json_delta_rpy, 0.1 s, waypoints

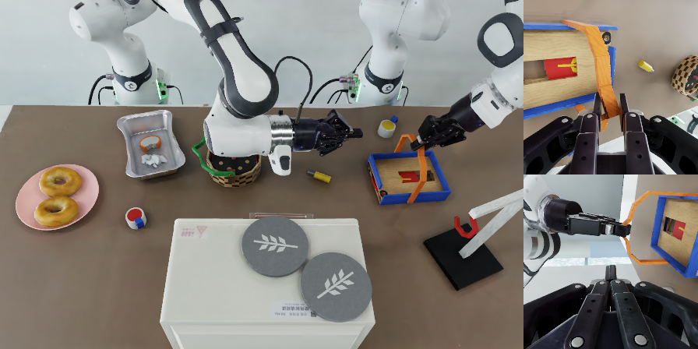R 431 212 198, -18 97 -14, 5 -14 -99, 0. L 430 374 152, -4 -52 -85, 13 -85 51, 21. Camera 1059 -40 887, -59 4 -80, 2 100 3

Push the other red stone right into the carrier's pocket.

{"right": {"position": {"x": -0.3, "y": 0.3, "z": 0.2}, "rotation": {"roll": 0.6, "pitch": 0.2, "yaw": -0.2}}, "left": {"rotation": {"roll": 0.0, "pitch": 0.3, "yaw": -0.2}, "grip": 0.00}}
